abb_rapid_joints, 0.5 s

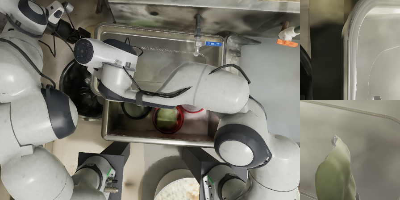R joints 13 62 56 -76 -67 106 -114, 533 201 369, 21 -15 -97, -18 97 -19, 23. L joints -2 40 24 -96 -48 105 45, 605 374 351, -9 -58 -81, 2 -82 58, 70. Camera 309 61 1222, 5 1 -100, 7 -100 0
T_ROB_R: MoveAbsJ [12.8,61.5,55.9,-76.1,-67.1,105.9,-114.3], vmax, fine, tool0;
T_ROB_R: g_MoveTo 22.6;
T_ROB_L: MoveAbsJ [-1.8,40.3,24.1,-95.7,-47.7,105.0,44.9], vmax, fine, tool0;
T_ROB_L: g_MoveTo 69.7;

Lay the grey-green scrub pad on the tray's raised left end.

T_ROB_R: MoveAbsJ [17.1,67.3,52.5,-69.3,-70.3,105.9,-114.8], vmax, fine, tool0;
T_ROB_R: g_MoveTo 0.0;
T_ROB_L: MoveAbsJ [-2.0,41.4,21.9,-96.6,-49.9,107.9,45.9], vmax, fine, tool0;
T_ROB_L: g_MoveTo 69.9;
